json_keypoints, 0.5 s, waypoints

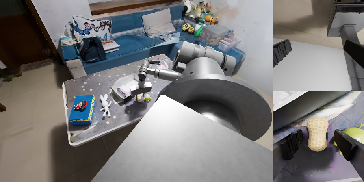R 454 -627 49, 16 -13 -98, -60 -80 0, 56. L 542 450 161, -73 0 -68, 0 -100 0, 96. Base. Head -52 48. Camera 40 -49 918, 41 -53 -75, -80 -60 -1
{"right": {"points": [434.9, -611.7, 166.3, 477.3, -596.6, 48.8, 431.7, -657.3, 49.0]}, "left": {"points": [629.5, 449.5, 243.1, 541.8, 391.5, 161.1, 542.2, 507.5, 160.7]}, "base": [0.0, 0.0, 0.000], "head": [-0.916, 0.839]}

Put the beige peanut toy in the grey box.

{"right": {"points": [434.3, -611.7, 138.7, 476.5, -596.9, 21.2, 431.2, -657.0, 21.4]}, "left": {"points": [629.6, 449.6, 243.1, 541.9, 391.6, 161.2, 542.3, 507.6, 160.8]}, "head": [-0.915, 0.839]}
